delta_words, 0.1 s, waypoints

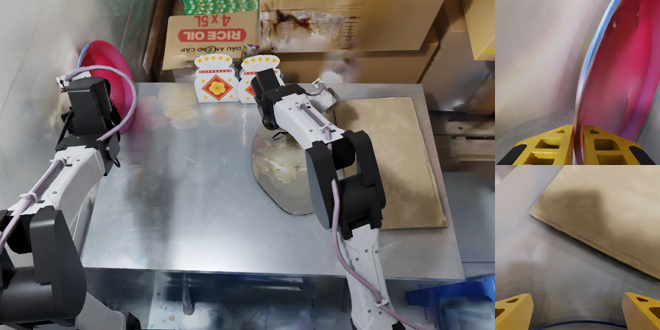R 142 788 515, 61 71 36, 51 -1 -86, 62. L -374 658 482, -52 49 70, 84 15 52, 5. Camera 825, -3 89 46, 100 4 0

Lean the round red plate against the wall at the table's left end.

R right 0 tipaway 0 close 1 L left 2 down 4 near 2 tipnear 1 close 5
